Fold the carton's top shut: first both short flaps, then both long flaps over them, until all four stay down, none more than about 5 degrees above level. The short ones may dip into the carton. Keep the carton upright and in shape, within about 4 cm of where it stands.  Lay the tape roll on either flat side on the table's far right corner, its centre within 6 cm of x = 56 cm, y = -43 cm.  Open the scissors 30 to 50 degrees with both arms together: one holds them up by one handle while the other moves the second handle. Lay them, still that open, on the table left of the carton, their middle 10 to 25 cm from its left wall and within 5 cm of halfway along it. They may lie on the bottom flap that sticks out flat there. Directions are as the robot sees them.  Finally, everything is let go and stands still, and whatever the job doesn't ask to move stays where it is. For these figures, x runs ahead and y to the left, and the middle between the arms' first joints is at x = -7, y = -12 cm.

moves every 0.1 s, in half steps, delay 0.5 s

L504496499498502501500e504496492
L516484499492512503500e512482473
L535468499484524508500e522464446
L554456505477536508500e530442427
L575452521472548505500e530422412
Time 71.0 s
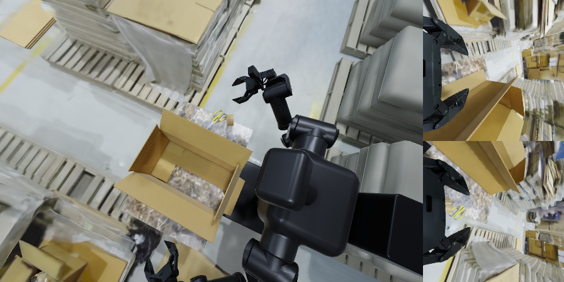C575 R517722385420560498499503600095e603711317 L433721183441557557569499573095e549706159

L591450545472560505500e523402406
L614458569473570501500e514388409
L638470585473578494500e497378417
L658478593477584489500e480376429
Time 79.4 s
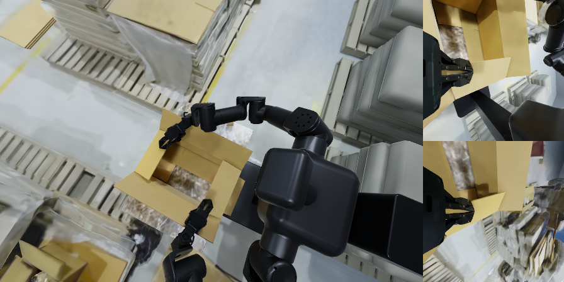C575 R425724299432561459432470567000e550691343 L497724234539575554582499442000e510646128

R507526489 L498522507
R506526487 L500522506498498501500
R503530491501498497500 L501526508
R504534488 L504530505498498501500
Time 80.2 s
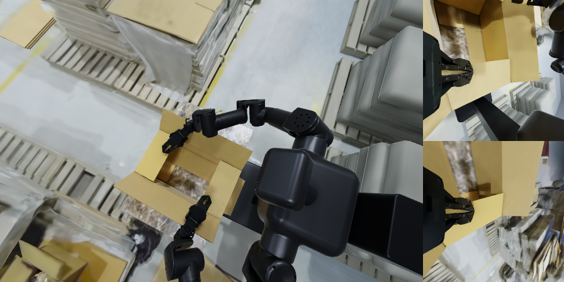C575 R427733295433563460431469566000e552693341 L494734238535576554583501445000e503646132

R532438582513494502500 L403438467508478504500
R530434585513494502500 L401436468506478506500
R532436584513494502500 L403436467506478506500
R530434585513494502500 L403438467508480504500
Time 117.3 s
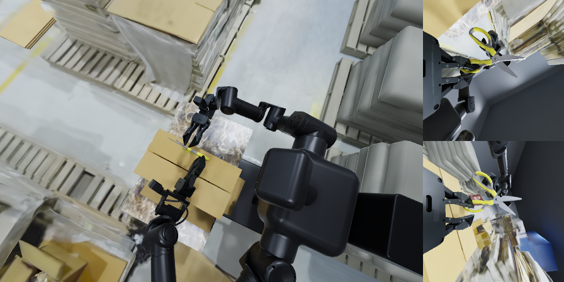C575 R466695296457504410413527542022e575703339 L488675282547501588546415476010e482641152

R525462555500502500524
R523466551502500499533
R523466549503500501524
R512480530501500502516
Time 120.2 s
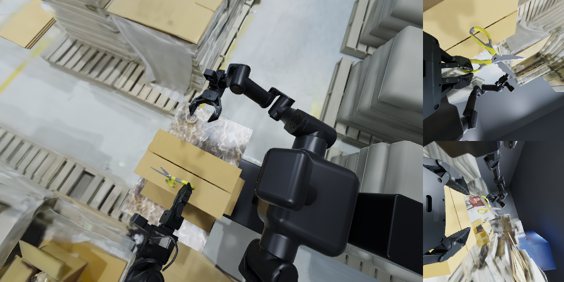C575 R477680319457504410413527542095e580696351 L473679252531536588558420513010e499639135

L475558458480490504491
L487538473488494502491
L485540475490494501491
L480554467484492503491
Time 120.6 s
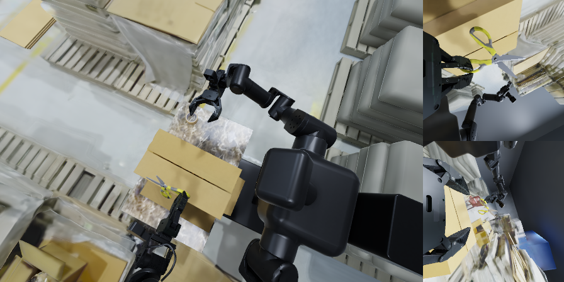C575 R477680319457504410413527542095e580696351 L468687244524547585560424525010e502640133

L478564461480490503491
L488540477488494502491
L490542478490494501491
L484556472485492501491
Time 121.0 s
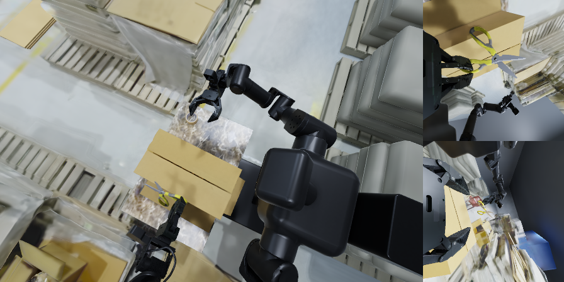C575 R477680319457504410413527542095e580696351 L465695238519556581560428535010e504641132

L484568465481492500491
L489544479488494502491
L490544482490494501491
L486560477486492503491
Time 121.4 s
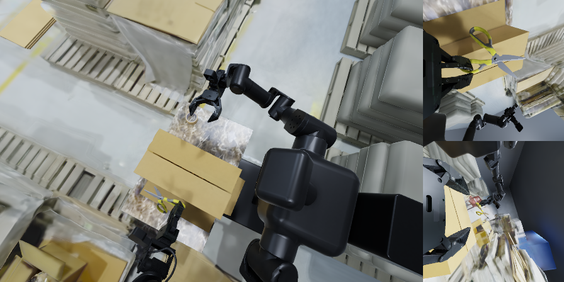C575 R477680319457504410413527542095e580696351 L461705232514564575560434546010e504641131

L488572470482492502491
L494546483489496499491
L492546484489496499491
L487560479484492501491
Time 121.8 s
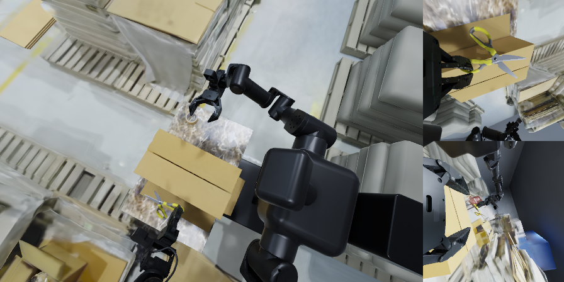C575 R477680319457504410413527542095e580696351 L459716227510572569558439555010e504642132

L489574474481492500491
L497548484489496497491
L496548482487494498491
L489562480483492499491
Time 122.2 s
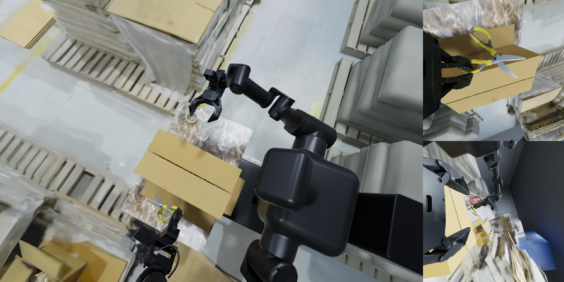C575 R477680319457504410413527542095e580696351 L457726223506578563556445562010e503643132

L492574477483492499491
L497548484489496499491
L499550484487496498491
L490564484483492499491
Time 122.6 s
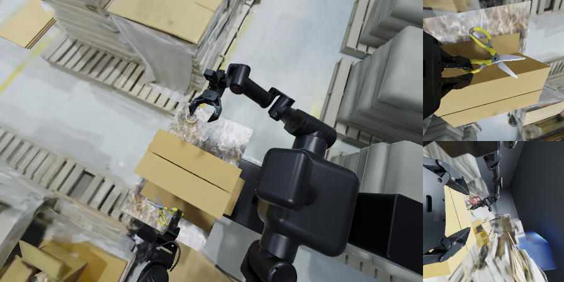C575 R477680319457504410413527542095e580696351 L455738219504584555553452570010e499643135

L496576480482492497491
L501550483489496497491
L499550485487496498491
L493564485483492499491
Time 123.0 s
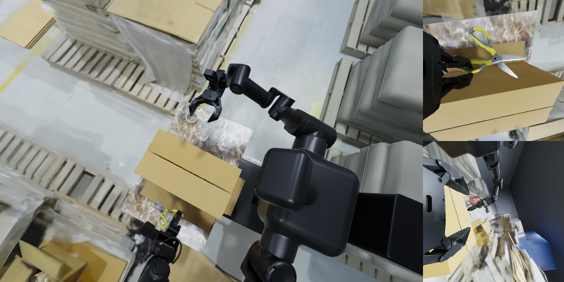C575 R477680319457504410413527542095e580696351 L453749216501589546549459577010e495644138

L499576485480492496491
L502550487487494498491
L498550488487496498491
L496566487482492497491
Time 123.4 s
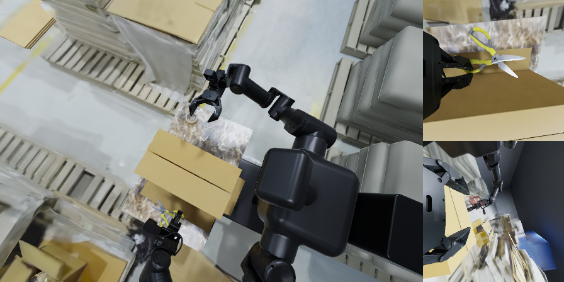C575 R477680319457504410413527542095e580696351 L452760213500593538545466583010e490645143

L497578486478492497491
L502550487484496497491
L501550489484494497491
L496564489478490497491
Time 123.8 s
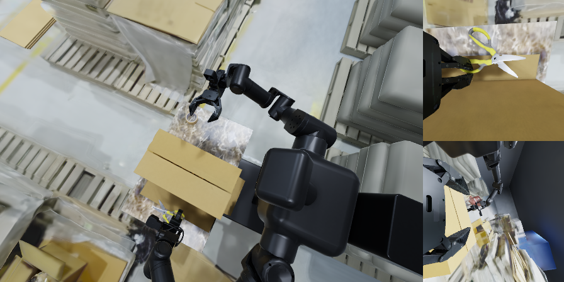C575 R477680319457504410413527542095e580696351 L451771212500596528540475588010e484648149

L501568489477492495491
L501560489480494496491
L501554489480494498491
L502540493489496497491
